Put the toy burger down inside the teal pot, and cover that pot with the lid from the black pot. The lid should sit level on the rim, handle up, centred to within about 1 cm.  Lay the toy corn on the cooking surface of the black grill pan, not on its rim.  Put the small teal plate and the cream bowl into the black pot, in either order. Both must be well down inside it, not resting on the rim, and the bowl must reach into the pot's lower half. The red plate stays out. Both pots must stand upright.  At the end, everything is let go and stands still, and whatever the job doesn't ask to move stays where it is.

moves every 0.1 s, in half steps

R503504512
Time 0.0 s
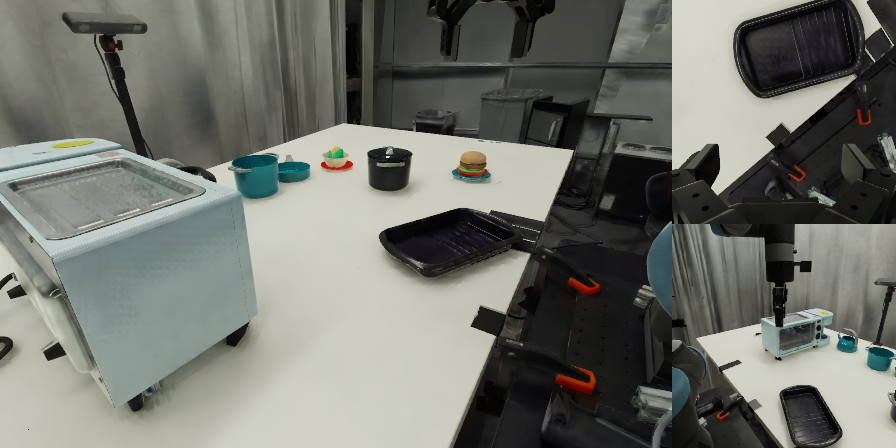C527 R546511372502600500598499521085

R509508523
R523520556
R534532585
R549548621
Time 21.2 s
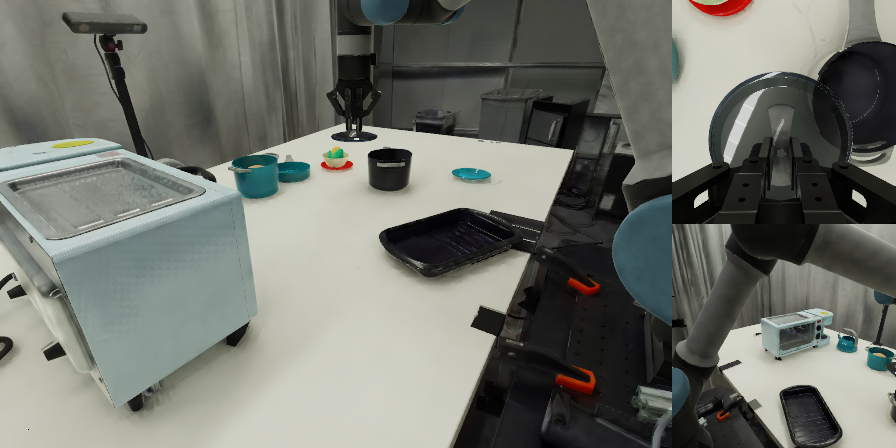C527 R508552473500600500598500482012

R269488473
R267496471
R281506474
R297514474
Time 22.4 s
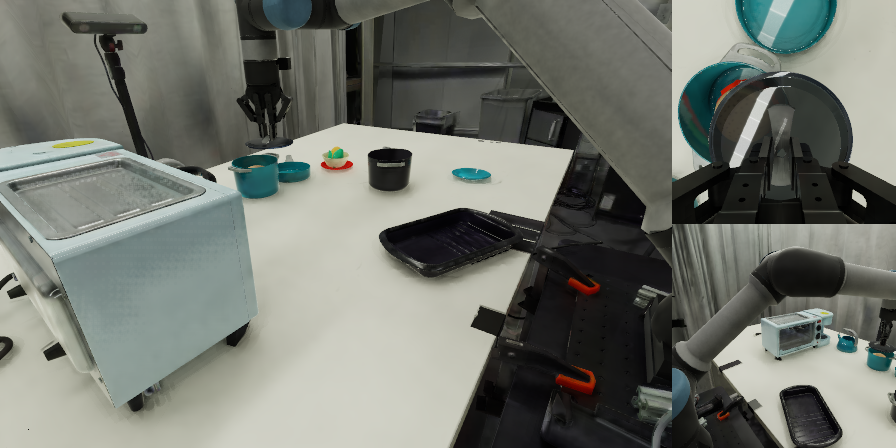C527 R460554467500600500598500482012

R496504500
R496504500
R498504502
hold
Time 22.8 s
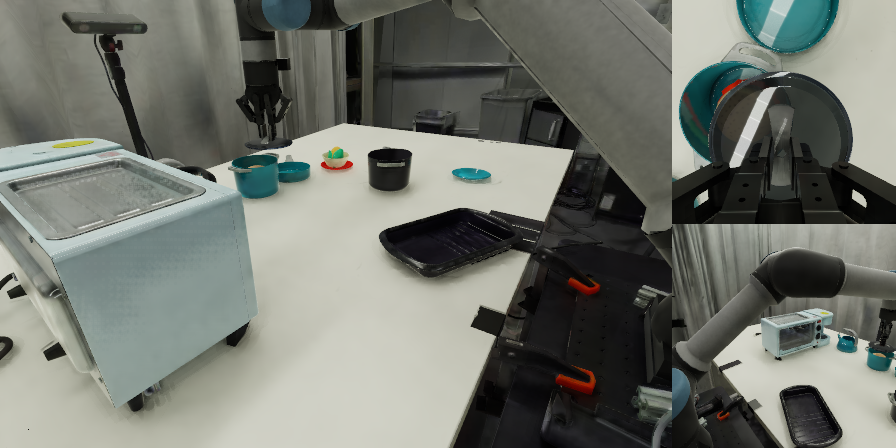C527 R460554467500600500598500482012

hold
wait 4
R489500505
R475500509
R452506518
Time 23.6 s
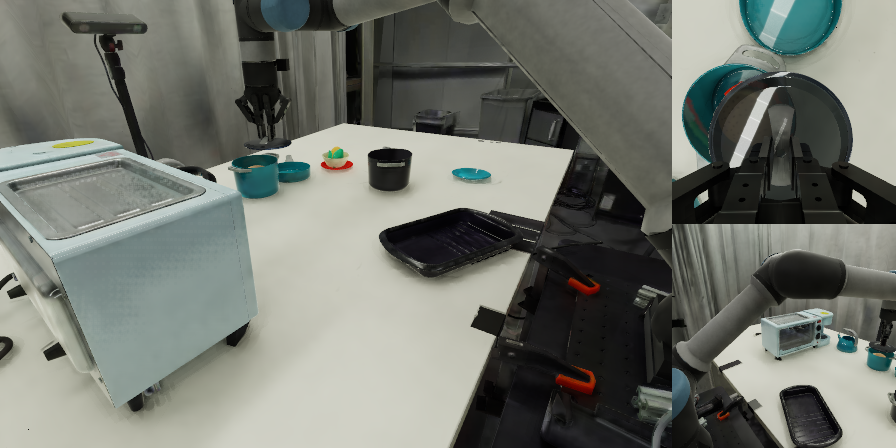C527 R459554468500600500598500482012

R430510524
R434532522
R444552517
R463562508
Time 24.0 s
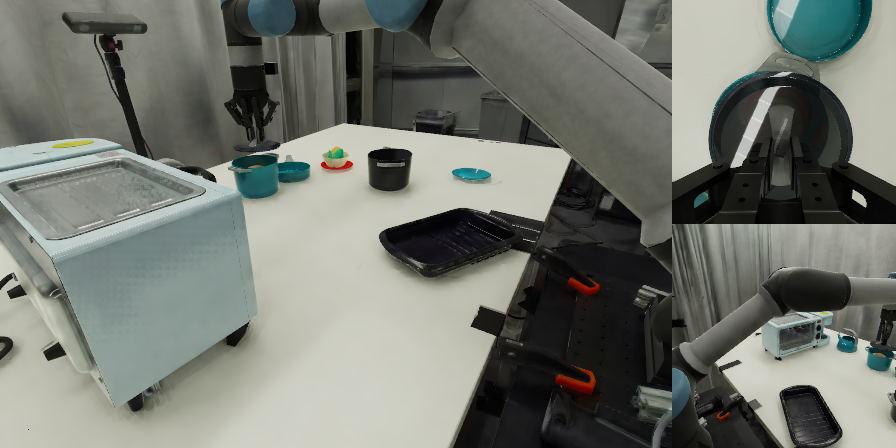C527 R451557471500600500598500482012

R478564505
R488554501
R494542499
R498528498
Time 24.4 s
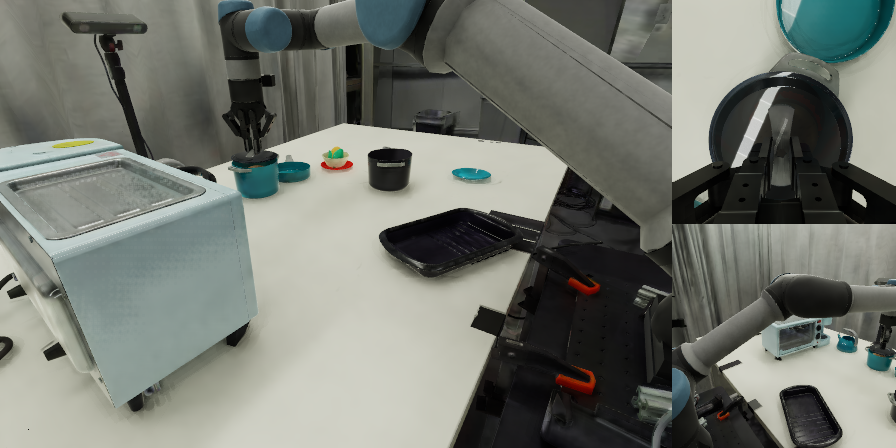C527 R449564472500600500598500482012

R500520496
R500512496
R502510496
R502508496
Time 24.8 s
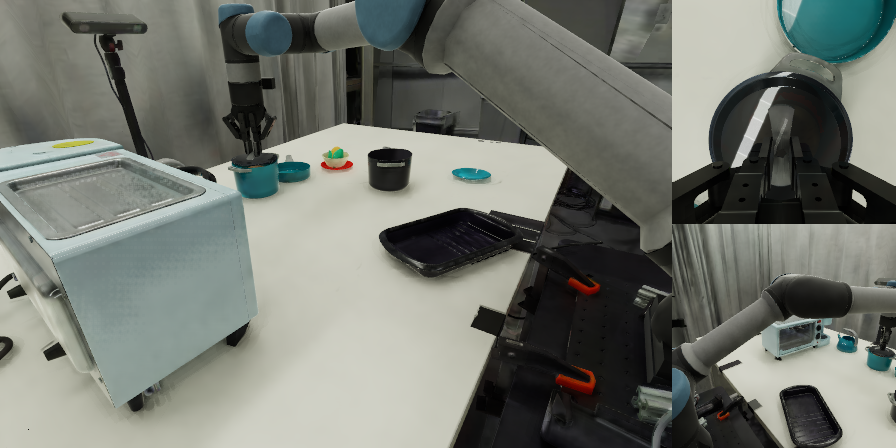C527 R449565472500600500598500482012

R502506496
R500506496
R500504496
R500502496
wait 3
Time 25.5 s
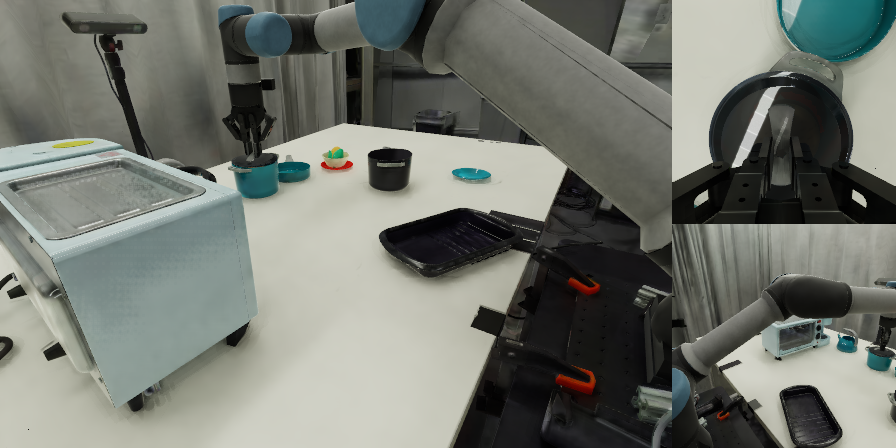C527 R449565471500600500598500482012

R502502498498500500519
R502502498500500500519
R500502500500500500519
R500500500500500500519
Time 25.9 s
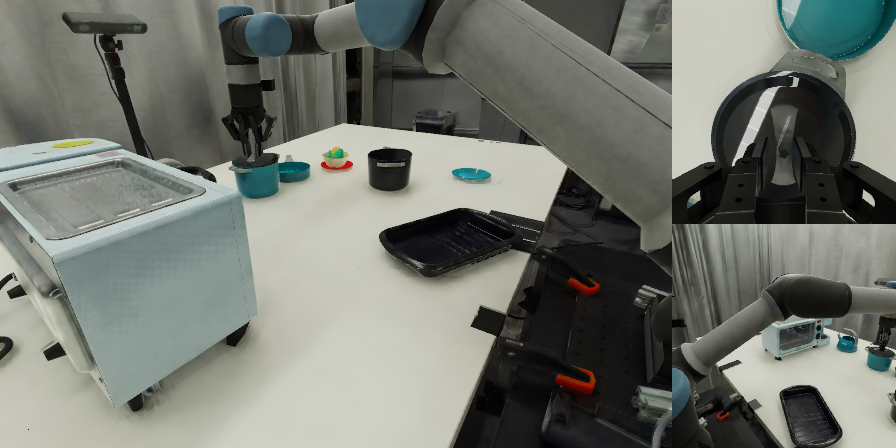C527 R449566471500600500598500482025

R502500500500500500511
hold
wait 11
R500484502
R500472502
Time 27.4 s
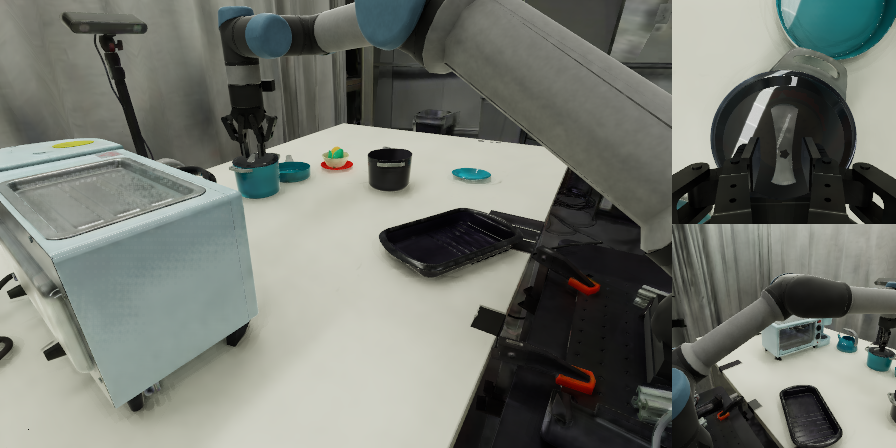C527 R449566471500600500598500482031

R511450511502500500500
R520430520504498500500
R550434544516498498500
R579442567528498497500
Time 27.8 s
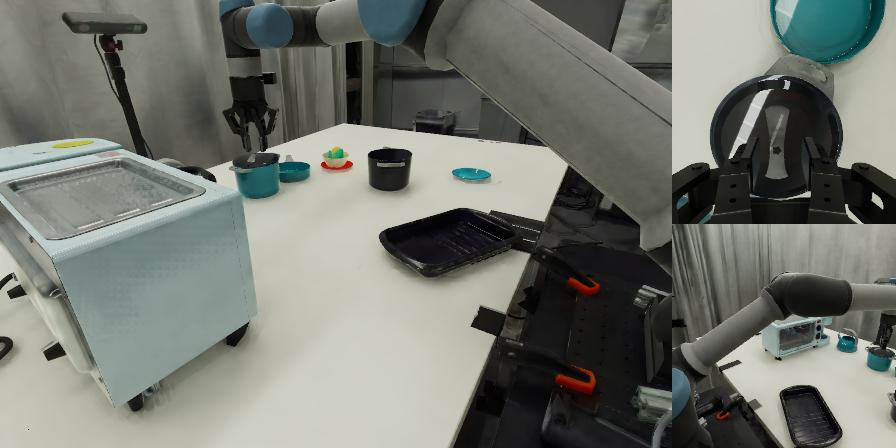C527 R452561472501600501598499483031

R612460593542498495500
R638476612552498494500
R656488624555498491509
R667494631557498491509
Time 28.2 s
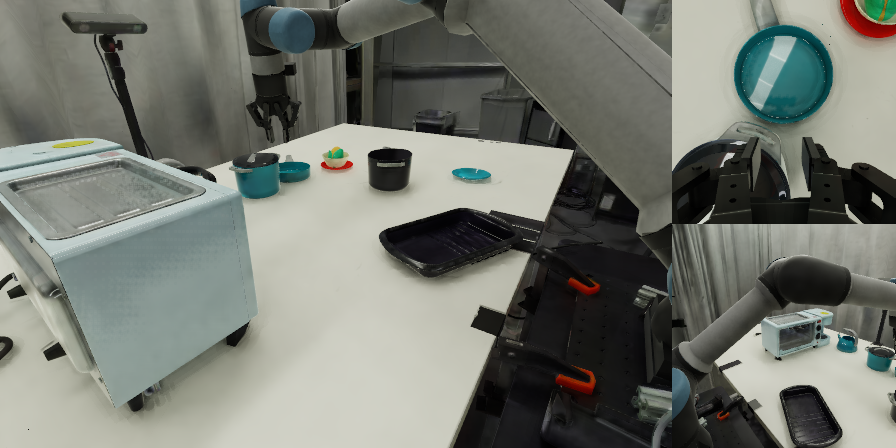C527 R466560484504598519599499484031

R669504631553498492516
R669510631548498494516
R655514618534500496508
R642514606522500497507
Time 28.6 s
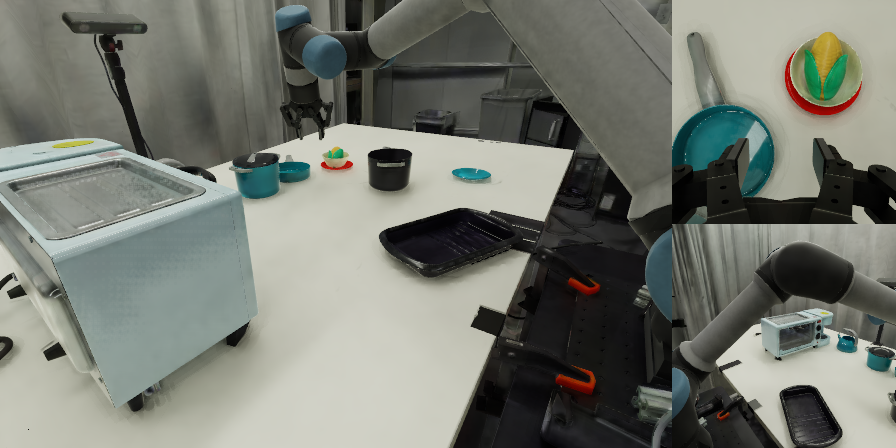C527 R486562499506593537599499484046

R615512587514500498500
R591508570508500499500
R564502551
R545500537
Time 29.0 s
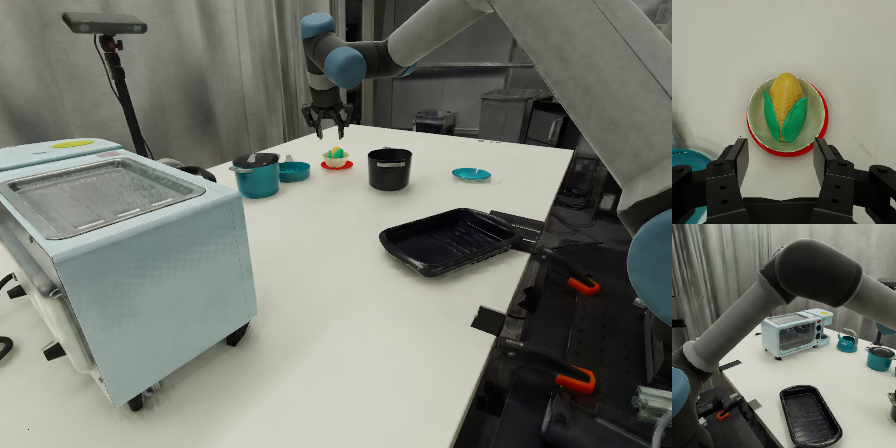C527 R497564508507591541599499484047

R527498523
R516498514
R509498509
R507498507
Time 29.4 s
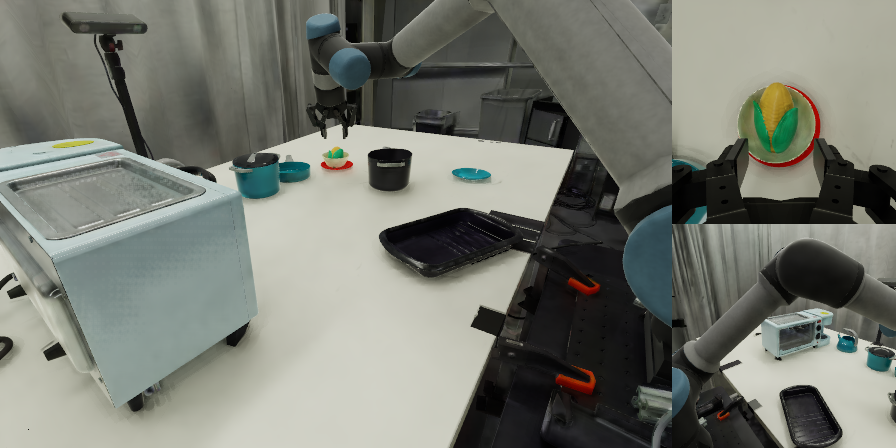C527 R500564510507591541599499484047

R505498505
R502498504
hold
hold
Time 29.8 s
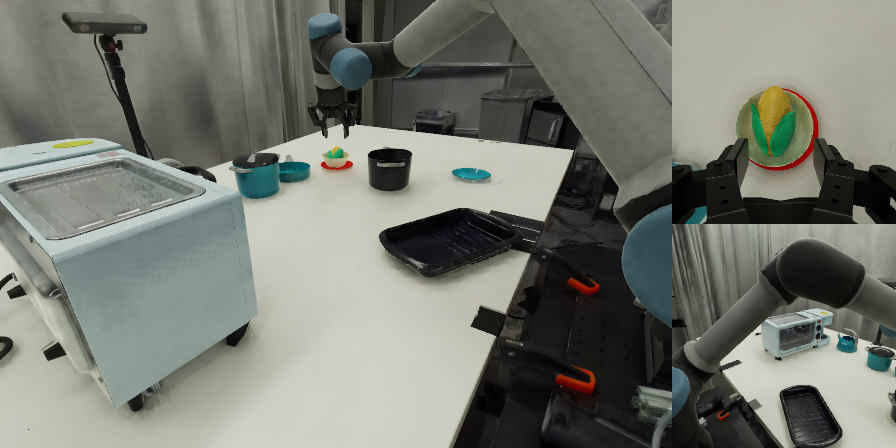C527 R500564510507591542599500484047

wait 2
R497512506
R496526515
R496556531500498500500
R496582547
R498590549
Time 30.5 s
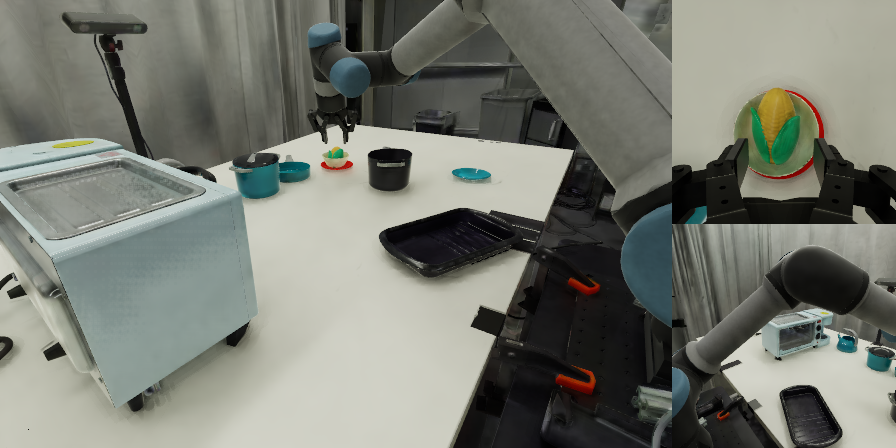C527 R500570513507591541599499485047

R500590548
R501570538
R501552528
R500530518
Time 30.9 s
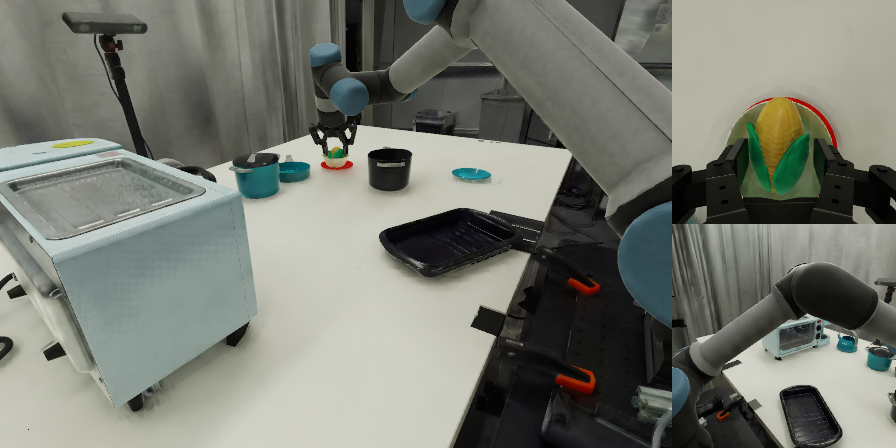C527 R500580518507591541599499485047

R499516512
R499506508
R499502506
R498498504
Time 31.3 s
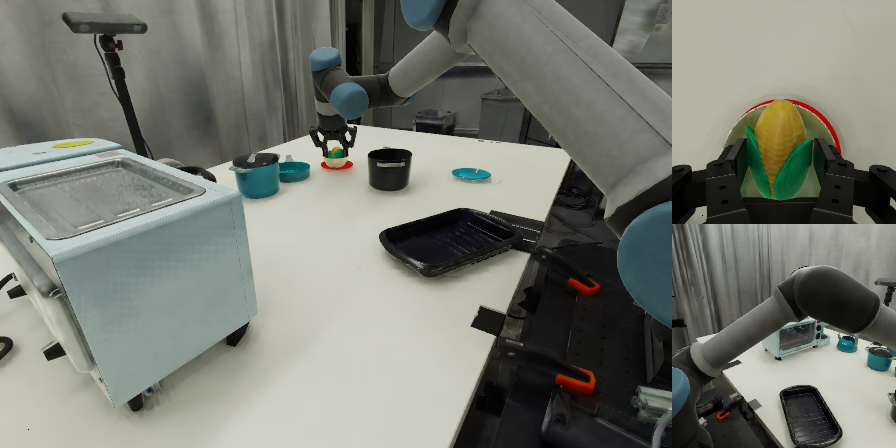C527 R500581519507591541599499485047

hold
hold
hold
hold
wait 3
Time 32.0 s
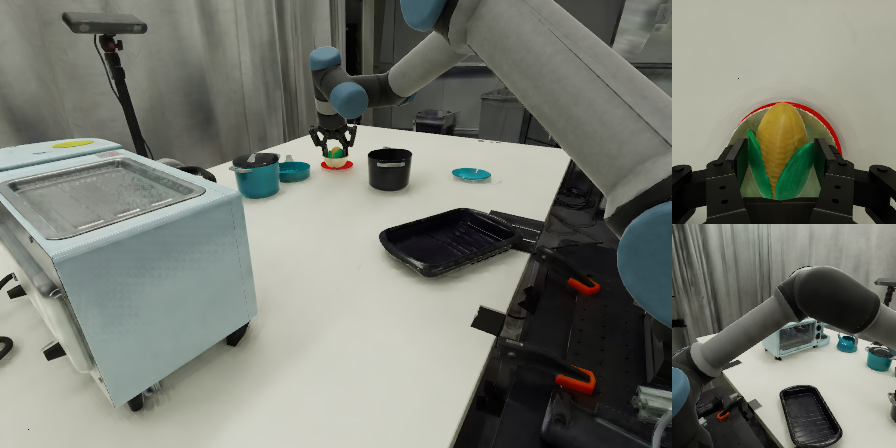C527 R500581519507591542599500485047

R502502498500498500460
R502500498500498500460
R502500498500498500460
R502500500
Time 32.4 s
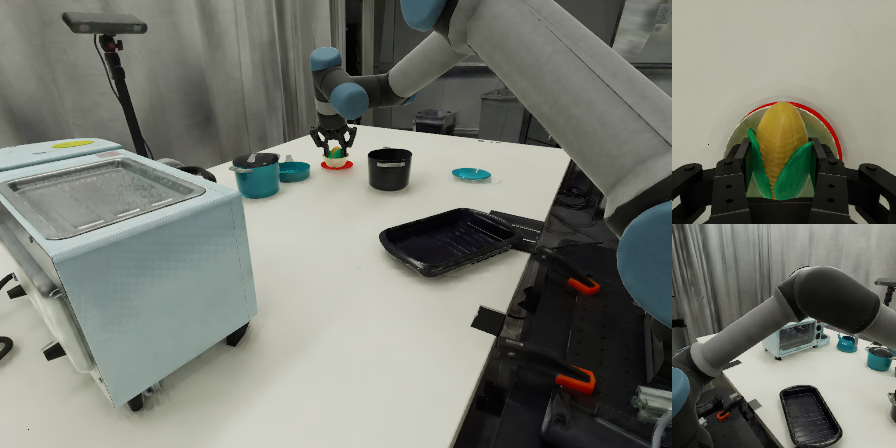C527 R500581519506591542599500486037

R500500500500500500463
R500498500500500500463
R500498500500500500463
hold
R500486500
R500472500
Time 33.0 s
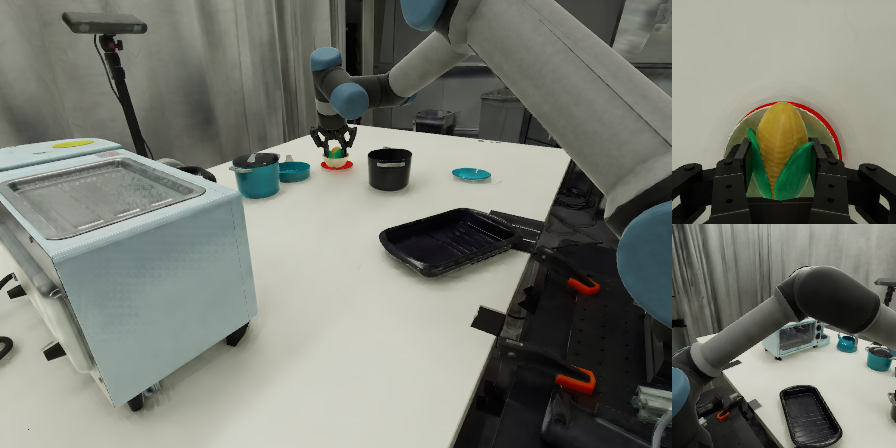C527 R500581519506591542599500486037

R505440489
R508408483
R522394447494504503490
R534388415490508503490
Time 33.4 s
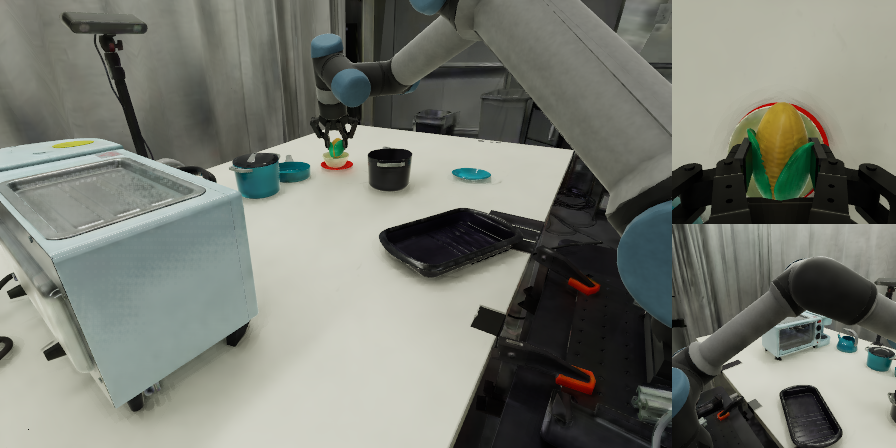C527 R501573516506591541599500486037

R552396377485510506490
R564404347481512506490
R574422324479512507490
R580436309477514507490
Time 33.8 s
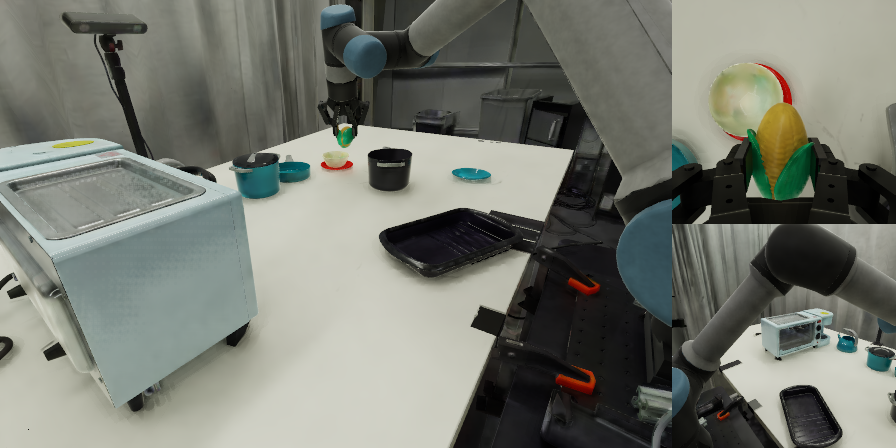C527 R508561500506594534598500481037

R583452301477514507490
R586466296475514507490
R586478292475516507490
R588488292473516509490
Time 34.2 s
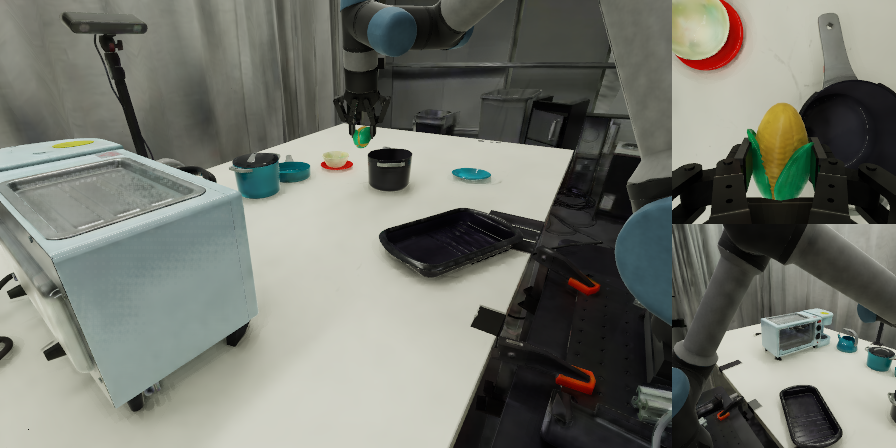C527 R518557476505597523597501476037

R588494290475516507490
R586498290475514507490
R586504292477514507490
R586510292477514507490
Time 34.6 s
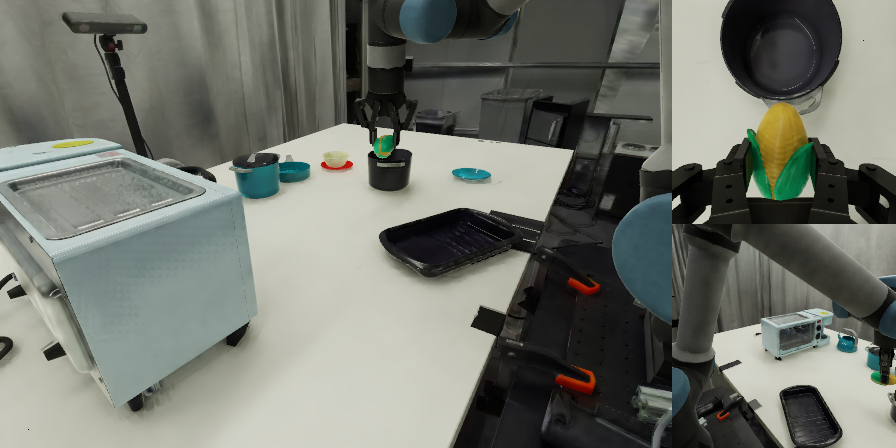C527 R529556451503599513595501470037

R586516292477514507490
R586522292475516507490
R584528295477514507490
R585532297479514507490
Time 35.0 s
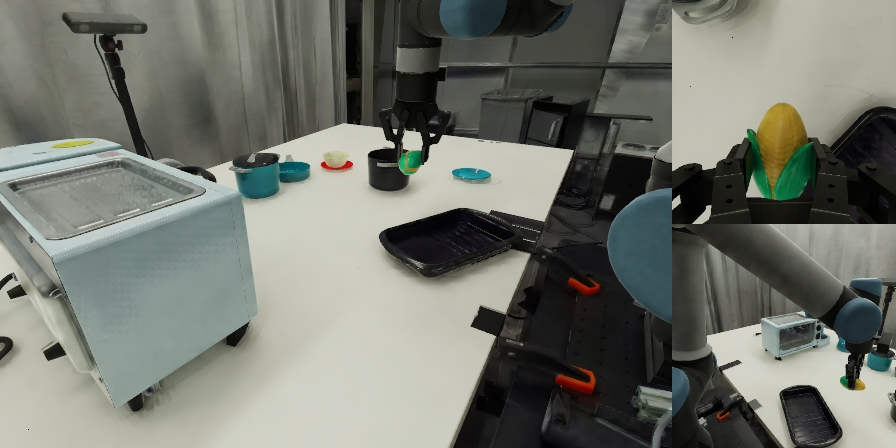C527 R539559426501600502593500464037

R577534316485510506490
R571534332490506503490
R556530364494504503490
R546526392
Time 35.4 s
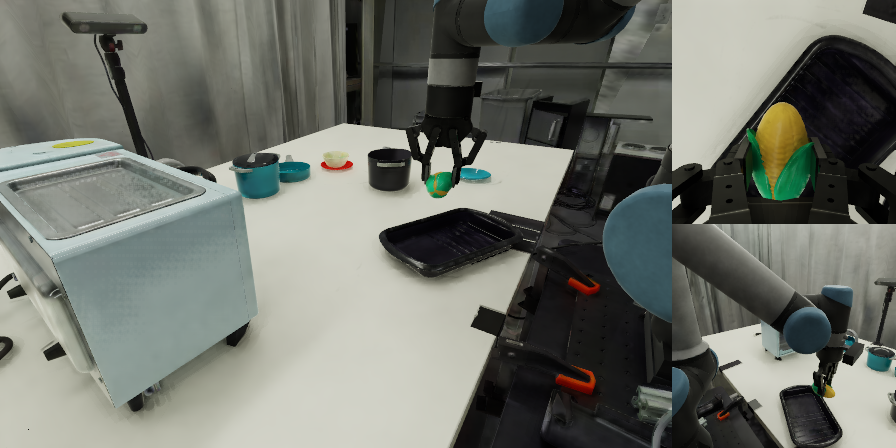C527 R548563405499600497592500461037

R531518424
R522512449
R513506470
R506504485
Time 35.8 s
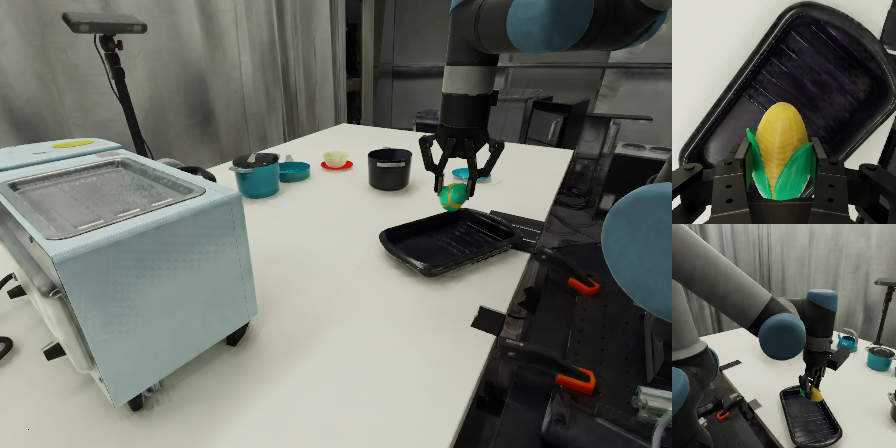C527 R551564398499600496592500460037

R503502494
hold
hold
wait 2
R498512502
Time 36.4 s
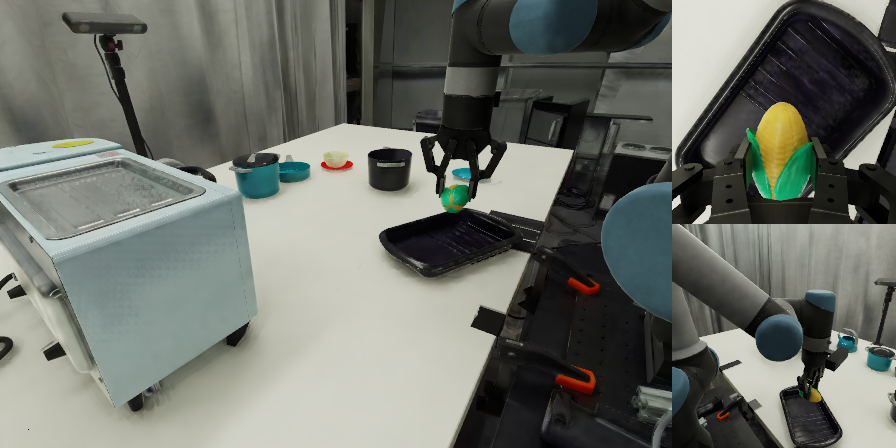C527 R552565397499600497592500460037

R498526502
R498560500
R500590500
R500598498
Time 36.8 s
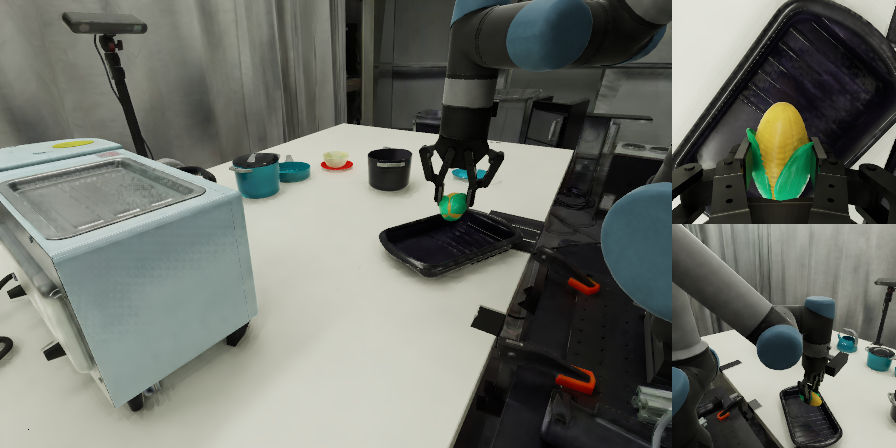C527 R552570397498600497592500460037

R500598498
R500576498
R500558498
R500536498
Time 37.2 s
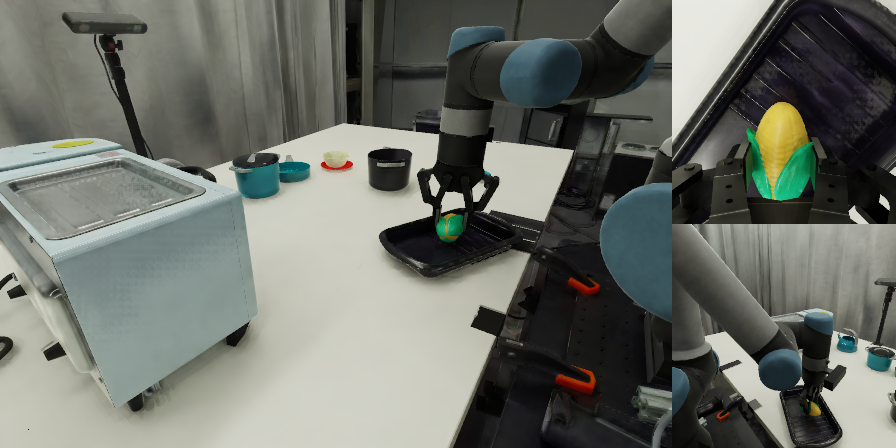C527 R552580398498600497592500460037

R500522498
R500512498
R500508498
R500504498
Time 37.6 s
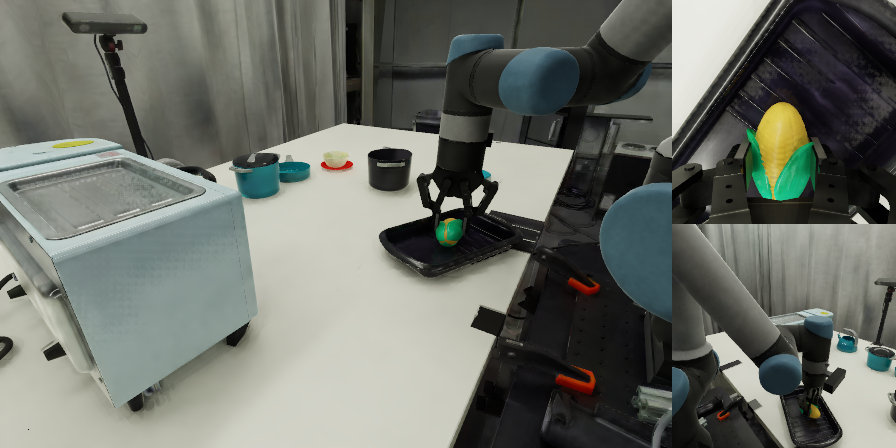C527 R552582397498600497592500460037

R500504498
hold
hold
hold
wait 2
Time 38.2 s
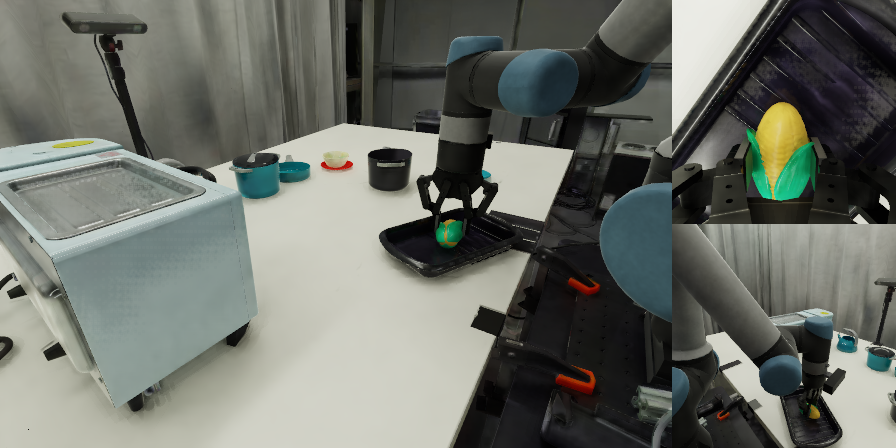C527 R552582397499600497592500460037

R500498500500500500524
R500498500500500500524
R500498500500500500524
R500498500500500500524
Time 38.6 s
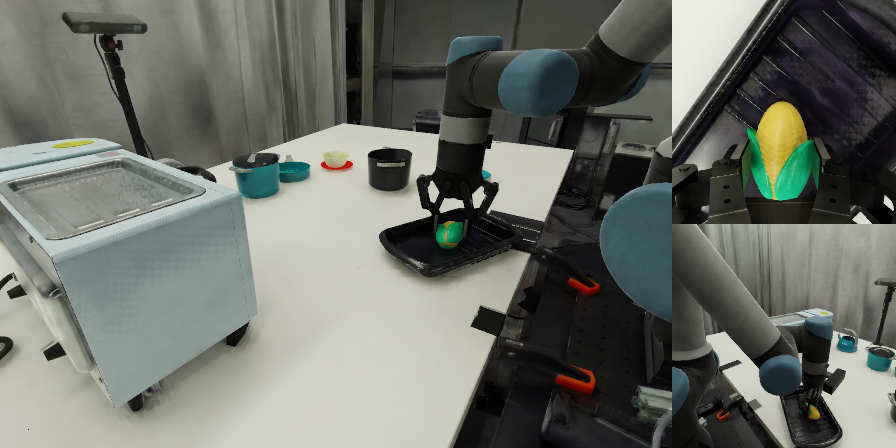C527 R552582397499600496592500460049

R500498500500500500520
R500498500500500500505
hold
hold
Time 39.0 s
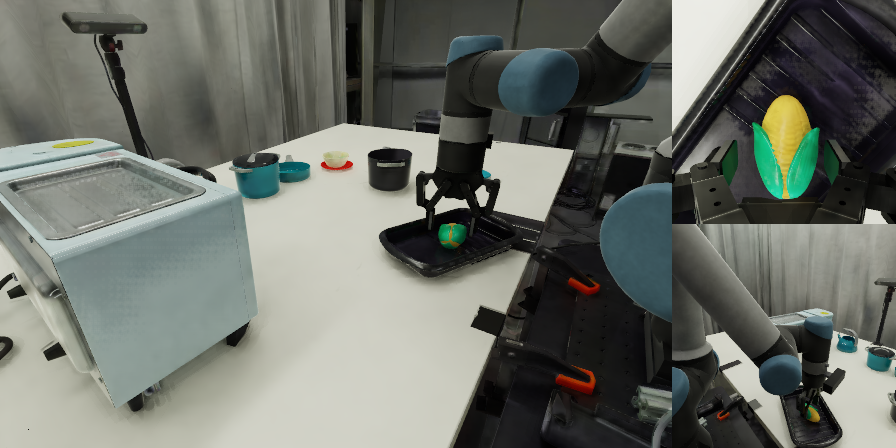C527 R552582397499600496592500460061

R500486502
R500474502
R501442506
R503414510
R518408532
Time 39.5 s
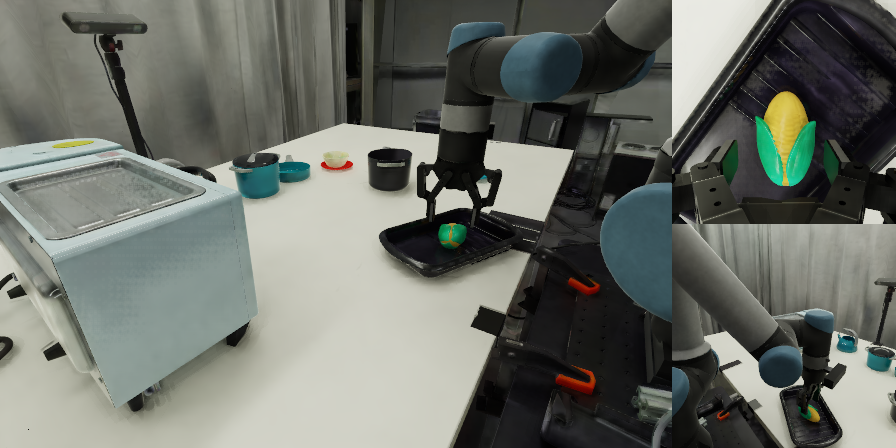C527 R552577397499600496592500460061

R531412555
R556434594502500500493
R574454628502500500493
R591472656504500500489
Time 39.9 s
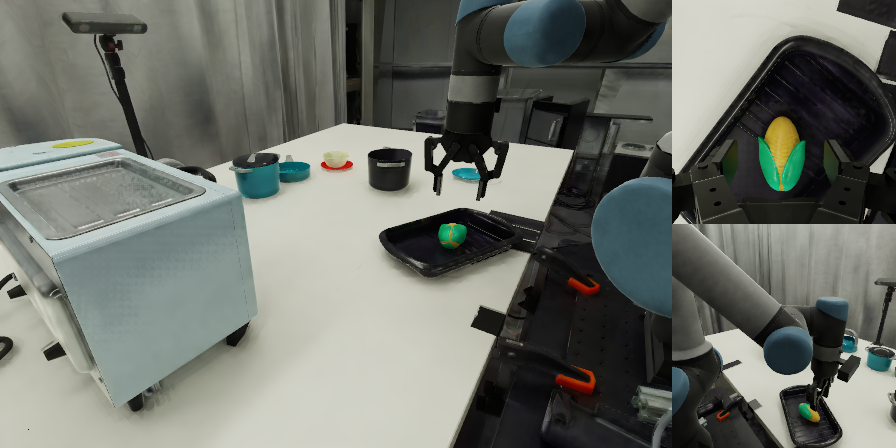C527 R557568407499600497592500460058

R603484675504500498489
R611492686504500498491
R613494690502500498492
R616496694502500498491
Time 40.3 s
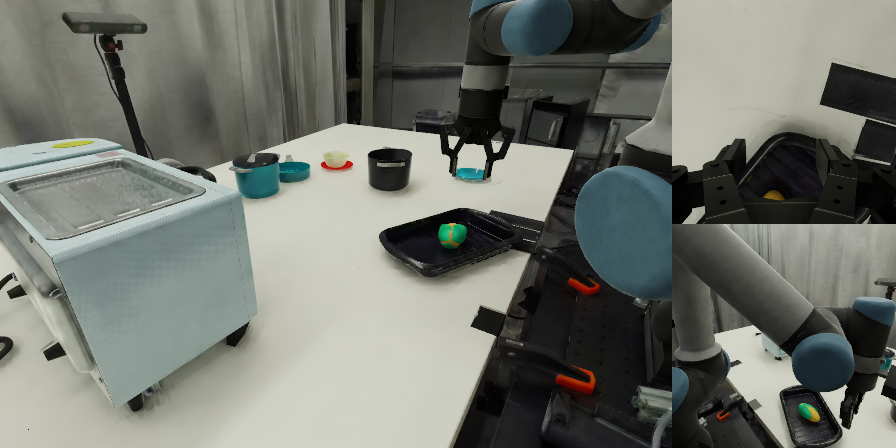C527 R569566428499600498592500460048

R616498694502500498491
R618500693502500500490
R618502693502500500491
R616508692502500500492
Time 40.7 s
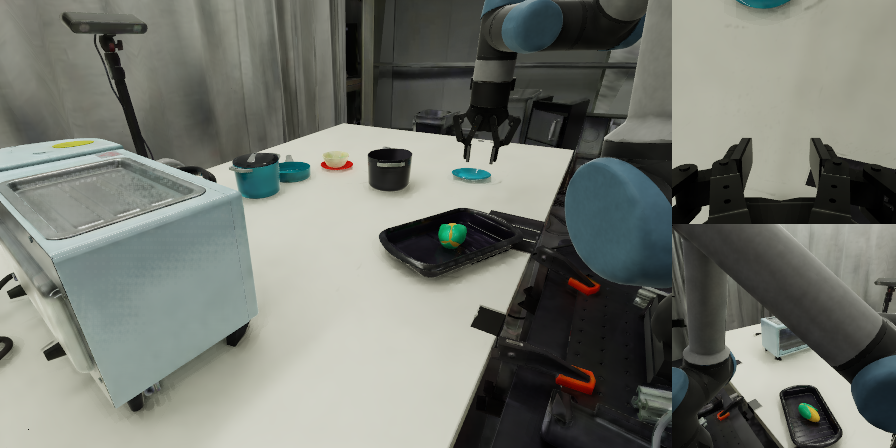C527 R582565451500600499592500461039

R615514690502500500493
R605520673
R597524658
R580526627
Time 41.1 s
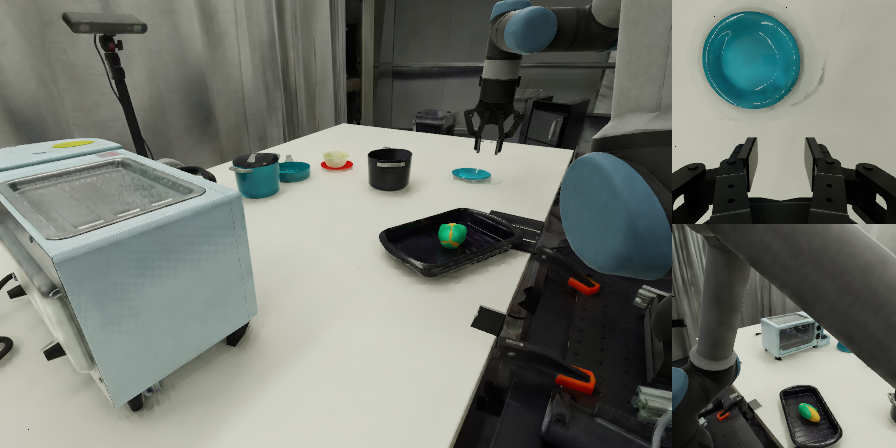C527 R595567472500600500592500461034

R565524603
R545520573
R532518551
R520514530
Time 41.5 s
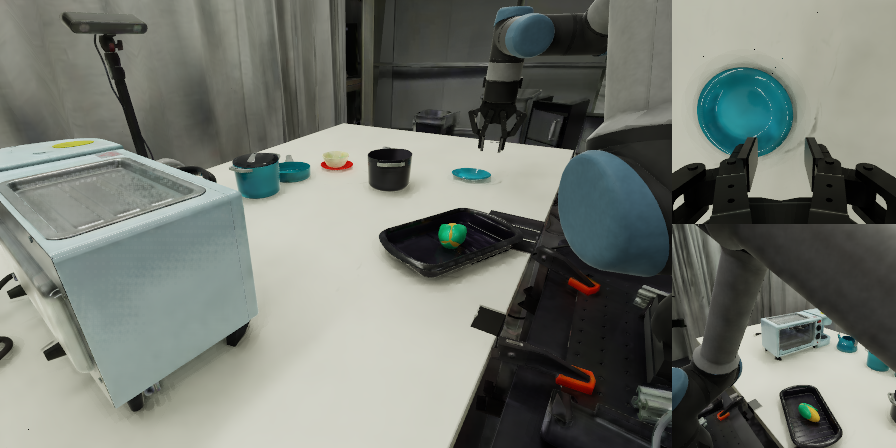C527 R600569482500600500592500461034

R512510517
R509508509
R507506505
R504506503
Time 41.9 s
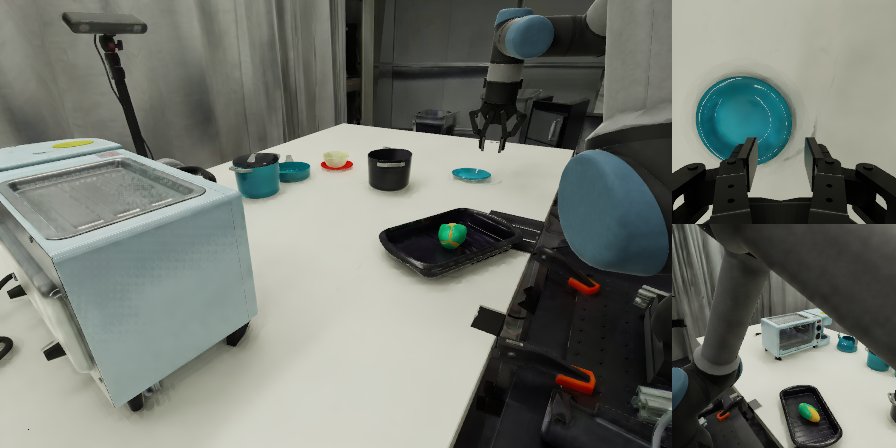C527 R601569484500600500592500461034

R504504502
R502504500
hold
hold
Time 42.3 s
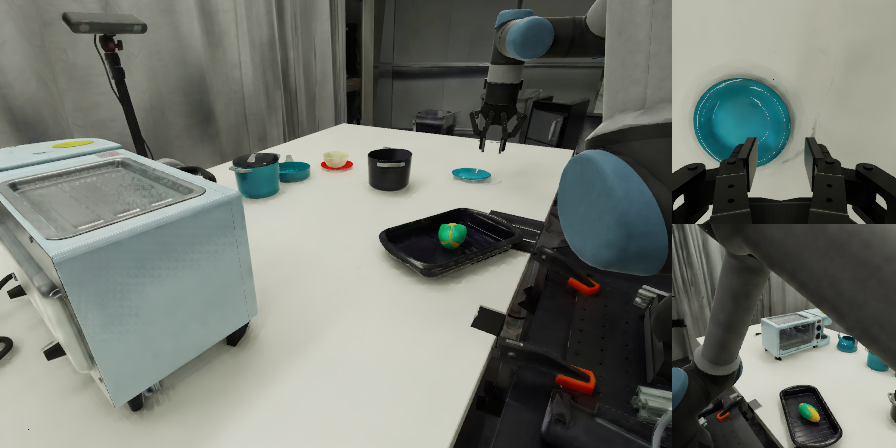C527 R602570484500600500592500461034

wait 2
R500512500
R500526498
R500560498
R500590496
R500600496
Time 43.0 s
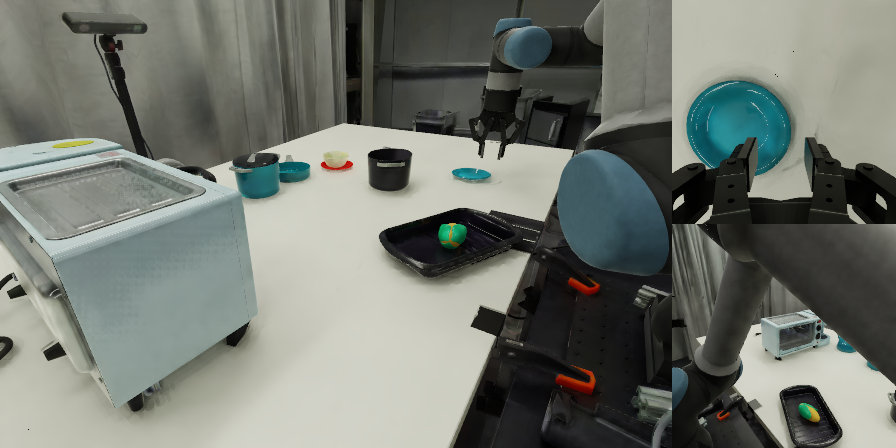C527 R602575484500600500592500461034

R500598496
R500578496
R500558496
R500536496
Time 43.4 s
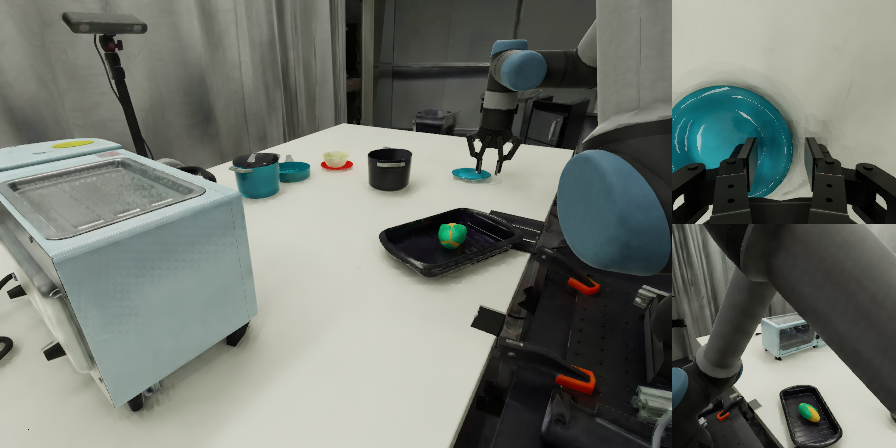C527 R602585484500600500592500461034

R500522496
R500512498
R500508498
R500504498
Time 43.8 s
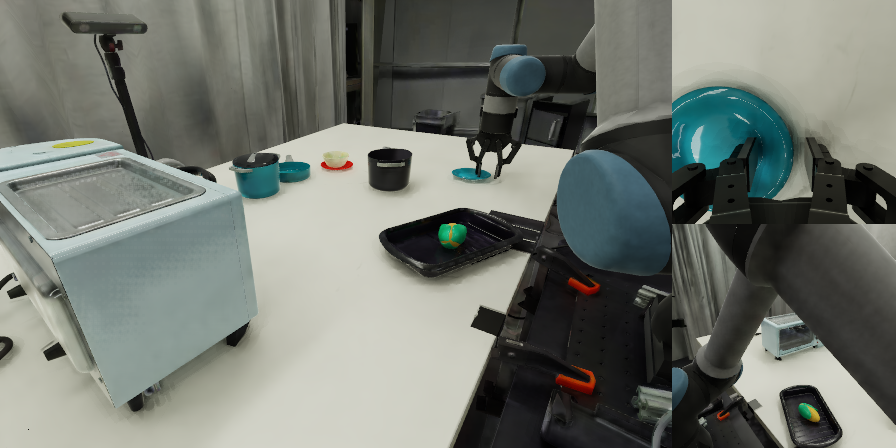C527 R602587484500600500592500461034

hold
hold
hold
hold
R500498500500500500466
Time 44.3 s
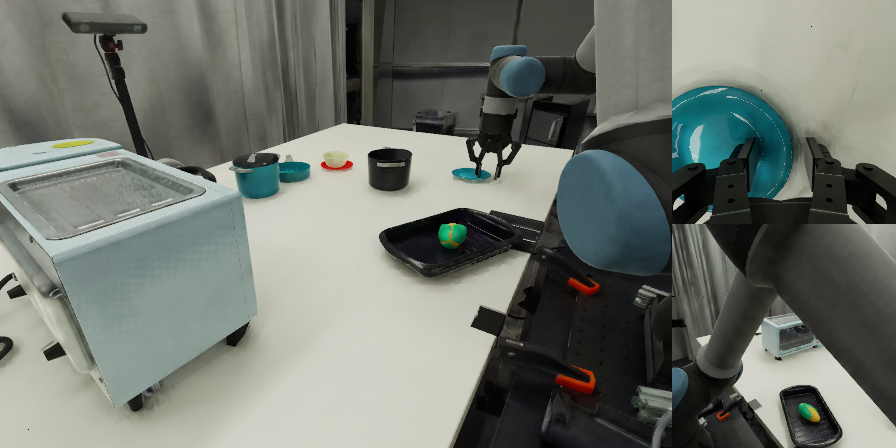C527 R602588484500600500592500461034

R500498500500500500466
R500498500500500500466
hold
R498494500500500498478
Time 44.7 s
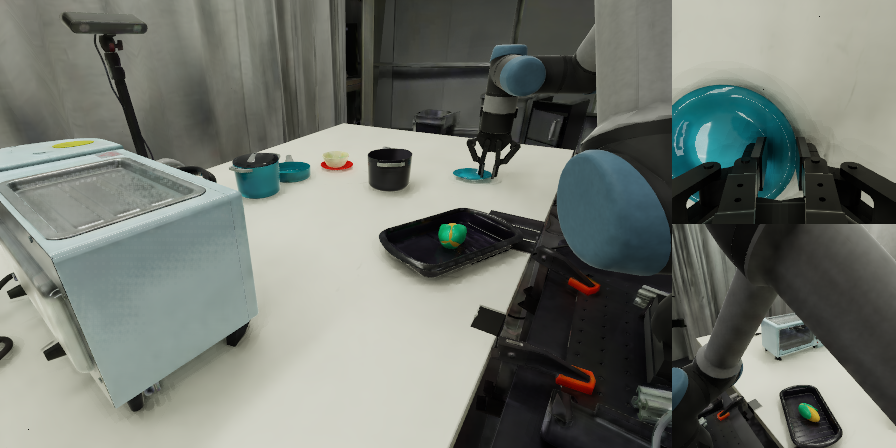C527 R602587484500600500592500460020

R498494500500500498480
R498496500500500498480
R498496500500500500480
R496484502
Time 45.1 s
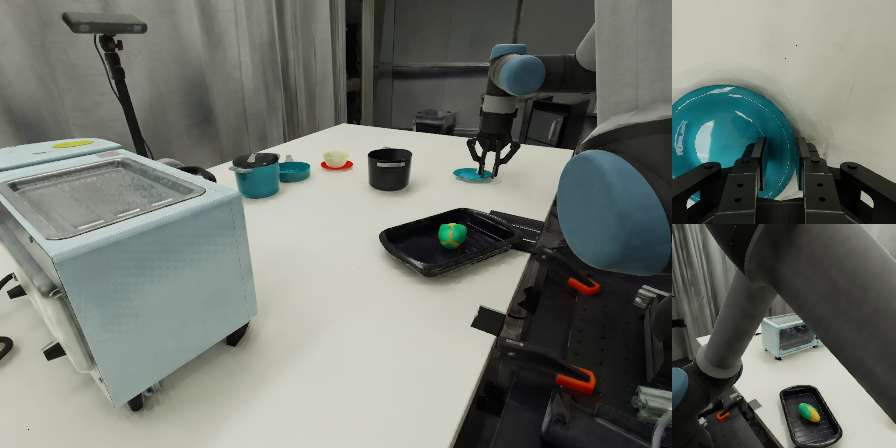C527 R602587483500600500592500460020

R492470503
R487442506
R481416510
R475394513500500500482
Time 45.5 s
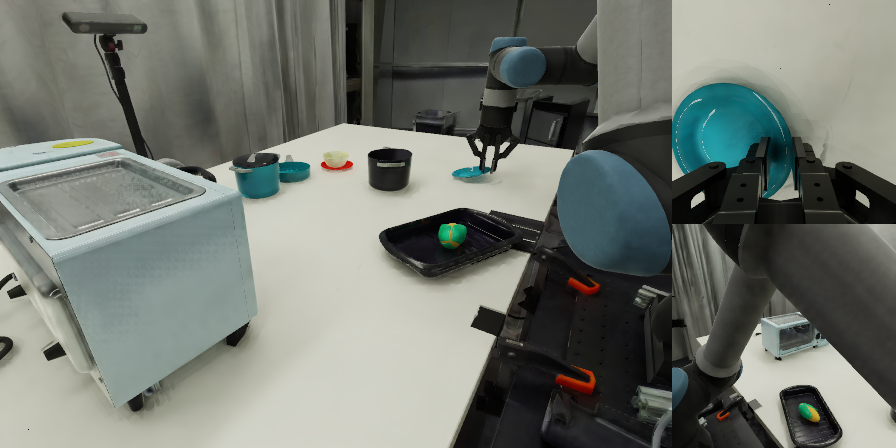C527 R601582484500600499592500460014

R471382513500500500485
R461376511502500502488
R451374508502500504490
R419372498507500509493
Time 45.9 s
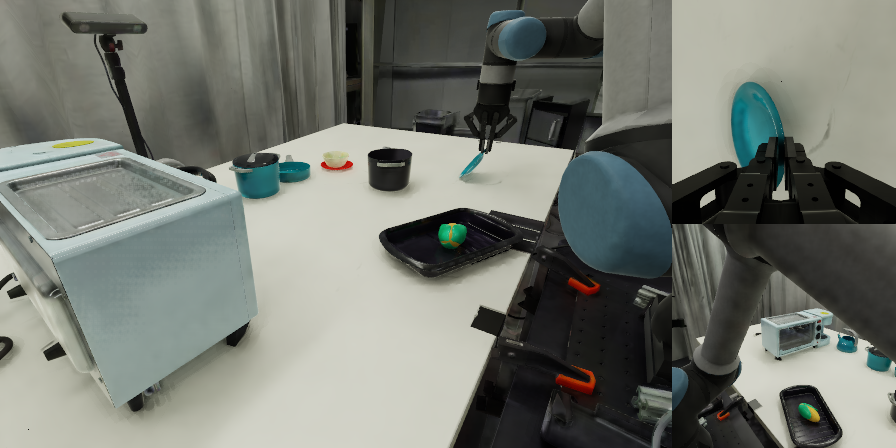C527 R597568484499600499592500460004

R390370489510500517495
R358370479513500525500
R338368473515500528500
R329376470516500530500
